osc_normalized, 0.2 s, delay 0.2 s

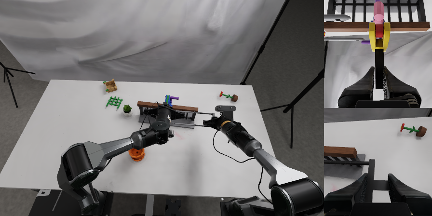R 365 -223 171, 71 8 -70, 3 -100 -7, 33. L 367 25 251, 86 -4 -51, 5 100 0, 14. Camera -98 10 910, 57 4 -82, 6 -100 0

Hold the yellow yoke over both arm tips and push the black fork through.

[0.002, 0.038, -0.008, 0.011, -0.004, 0.003, 0.62, 0.000, 0.000, 0.000, 0.000, 0.000, 0.000, 1.00]
